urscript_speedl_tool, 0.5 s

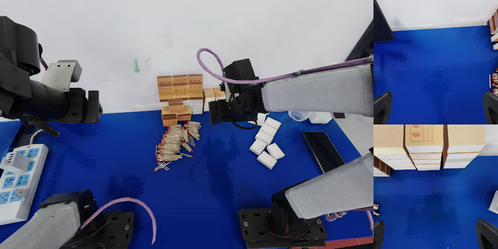R 138 476 411, -5 84 53, 99 -1 11, 89. L -251 340 300, -2 83 55, 100 0 4, 88. Camera 546, 1 79 61, 100 -1 0

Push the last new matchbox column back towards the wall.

halt
